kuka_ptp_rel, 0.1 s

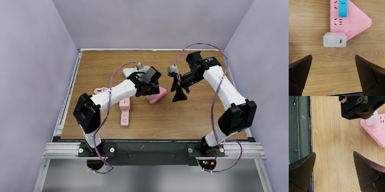R joints 17 91 89 -79 -52 -61, 245 -112 215, -16 77 -62, 96 -1 -27, 70. L joints -49 101 86 -45 -20 -50, 306 14 139, 55 -12 -83, 6 -98 18, 82. Camera -155 34 940, 48 0 -88, 0 -100 0

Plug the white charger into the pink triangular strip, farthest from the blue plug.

R: GRIP(70.8)
L: PTP_REL {A1 0.00, A2 0.08, A3 0.06, A4 -0.09, A5 -0.01, A6 -0.02}
L: GRIP(82.0)
